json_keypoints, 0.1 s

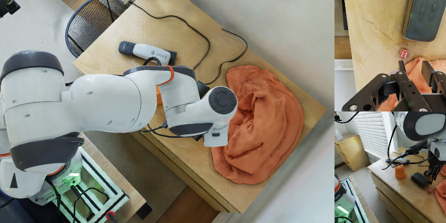R 420 -264 96, -1 2 -100, 100 6 -1, 32. Camera 163 -351 1281, 17 17 -97, 72 -69 0
{"arm": {"points": [420.4, -266.0, 216.2, 393.8, -265.5, 96.4, 445.3, -262.4, 96.1]}}

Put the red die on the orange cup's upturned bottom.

{"arm": {"points": [414.8, -265.6, 201.3, 389.8, -265.4, 81.1, 441.0, -263.4, 81.4]}}
